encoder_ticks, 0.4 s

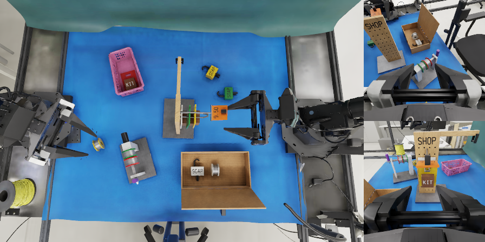R joints 3 -21 78 1 -52 1, -8 -151 174, -1 99 -13, 100 1 -1, 50. L joints -19 -57 62 -4 16 3, -94 213 248, -31 -84 -44, -94 35 1, 43. Camera -132 -15 771, 19 0 -98, 2 -100 1
2088,1810,2940,2065,1454,2062,50,1833,1402,2757,2004,2225,2087,43

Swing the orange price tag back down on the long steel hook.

2044,1617,2852,1987,1742,2111,50,1833,1402,2757,2004,2225,2087,43
